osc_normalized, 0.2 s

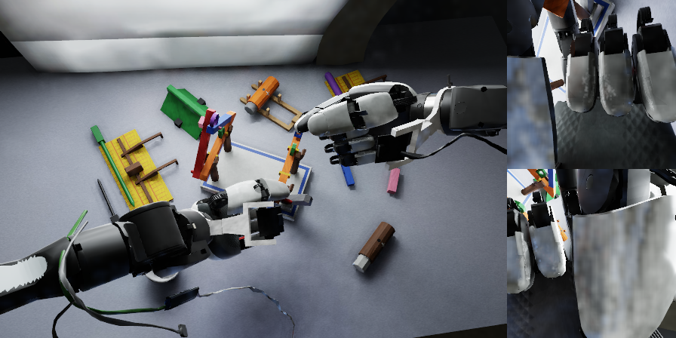R 420 -44 283, -4 96 28, -43 -27 86, 25, tips 23 99 80, 27 51 86, 23 74 8, 40 72 -2, 58 70 -13. L 386 -15 143, 74 -68 -3, -1 3 -100, 10, tips 35 -89 67, 36 -57 74, 15 -76 6, 30 -74 -6, 46 -72 -18. Camera 166 40 744, 40 -2 -92, -6 -100 0

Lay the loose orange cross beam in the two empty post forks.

[0.000, 0.000, 0.000, 0.000, 0.000, 0.000, 0.36, 0.000, 0.000, 0.000, 0.000, 0.000, 0.000, 0.000, 0.000, 0.000, 0.000, 0.000, 0.000, 0.000, 0.000, 0.000, 0.023, -0.005, -0.055, -0.002, 0.002, -0.018, 1.00, 0.000, 0.000, 0.000, 0.000, 0.000, 0.000, 0.000, 0.000, 0.000, 0.000, 0.000, 0.000, 0.000, 0.000, 0.000]
